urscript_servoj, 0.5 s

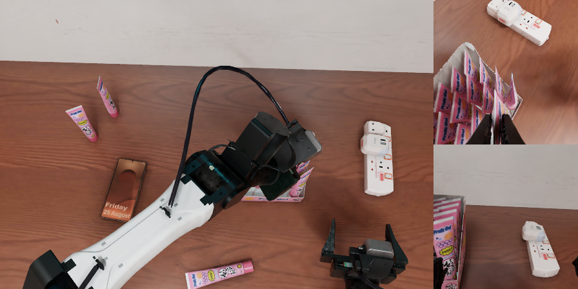R joints 4 1 1 -4 10 -7, 242 -267 196, 99 -12 -6, -11 -98 15, 96. L joints -45 106 94 -31 10 11, 357 -132 234, 38 -62 -68, -86 -51 -2, 6. Camera 75 -4 878, 44 2 -90, 4 -100 0
servoj([0.0726, 0.0170, 0.0257, -0.0703, 0.1816, -0.1276]) # right
rq_move(0) # right
servoj([-0.7922, 1.8564, 1.6482, -0.5467, 0.1800, 0.2002]) # left
rq_move(239) # left

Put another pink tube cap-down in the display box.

servoj([-0.7955, 1.8957, 1.6105, -0.5194, 0.1518, 0.1965]) # left
rq_move(255) # left
